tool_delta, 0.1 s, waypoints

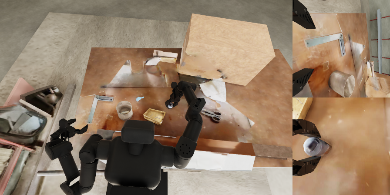R 255 1279 665, -16 99 -1, 99 16 6, 57. L -469 1153 446, 35 60 72, 91 -2 -42, 108. Camera 1297, 2 86 51, 100 -2 0

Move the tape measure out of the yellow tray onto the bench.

R502500500500501500517
